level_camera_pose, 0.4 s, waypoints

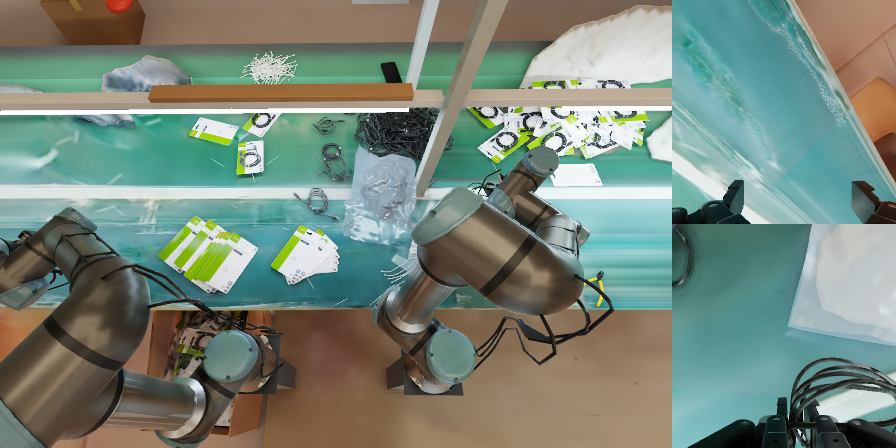R 508 966 573, 10 97 22, -91 0 42, 17. L -850 847 341, -41 86 29, -58 0 -81, 88. Camera 1089, -1 89 46, 100 1 0
R627742393510597522409500542017 L288712335459586529442500419088

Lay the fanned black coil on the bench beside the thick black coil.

R670755384515597519421500562000
